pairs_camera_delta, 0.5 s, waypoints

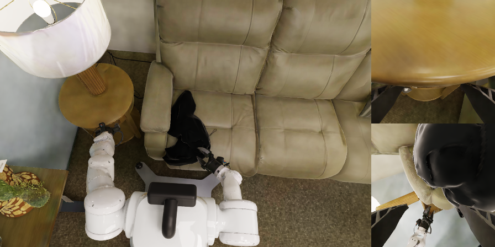R 75 185 1346, -68 -53 50, -6 73 68, 86. L -493 23 1448, -19 -38 91, 94 -33 6, 86. Camera 1310, 2 -37 -93

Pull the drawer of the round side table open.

L: position x=+4 y=+6 z=+3 rotation rx=+0.0 ry=+0.1 rz=-0.1
